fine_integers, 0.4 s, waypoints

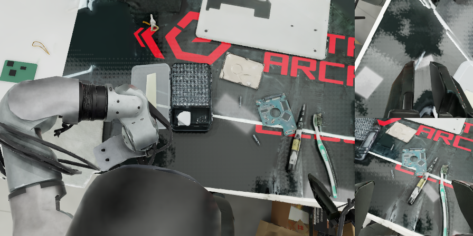R 173 -268 169, 73 38 -57, 41 -91 -7, 82. L 172 87 26, -7 10 -99, 82 57 0, 16. Camera 106 -5 692, 22 4 -98, 17 -99 0
17281,-26840,16861,-25309,-5025,-12895,8180,17216,8686,2625,-14056,-26873,-918,1629

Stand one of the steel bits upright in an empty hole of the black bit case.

17281,-26846,16867,-25312,-5028,-12898,8180,16864,8931,2606,-3517,-27685,-520,1882
